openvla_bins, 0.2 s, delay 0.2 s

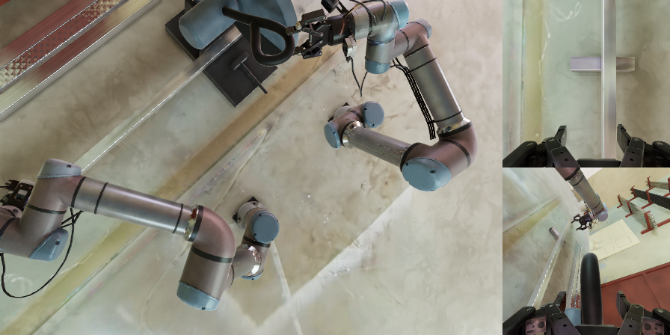R 105 -354 812, -97 21 7, -15 -38 -91, 72. L -630 129 865, -23 0 97, -67 -73 -16, 71. Camera 1287, 23 0 -97

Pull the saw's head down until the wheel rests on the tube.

129 130 131 128 128 128 189 128 128 128 128 128 128 210
